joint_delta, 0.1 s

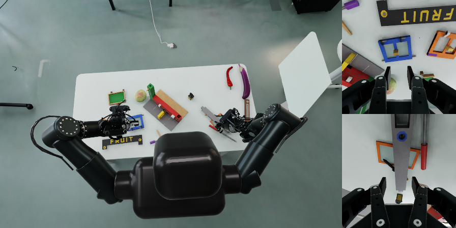R joints 98 -40 -74 105 -84 -24 -13, 333 -288 72, 50 26 -82, -65 74 -16, 51. L joints -114 40 51 -119 21 2 34, 325 239 153, 33 0 -95, 0 100 1, 32. Camera 9 17 1214, 31 -1 -95, -7 -100 -1

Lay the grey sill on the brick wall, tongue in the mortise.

R474504523485496506495501 L500500500500500500500499
